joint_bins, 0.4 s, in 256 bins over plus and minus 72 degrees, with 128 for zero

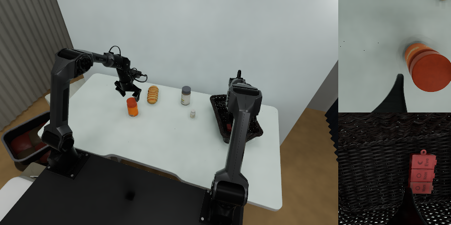R joints 2 137 -100 -8 56 81, 463 -300 79, 1 -11 -99, -97 -25 1, 56. L joints -10 118 -81 2 48 -4, 417 233 129, 14 -2 -99, -15 -99 0, 78. Camera -296 -210 846, 67 22 -72, 31 -95 1

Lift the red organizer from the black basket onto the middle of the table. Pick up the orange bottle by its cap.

128 134 126 128 124 129 143 128 131 129 128 124 128 200
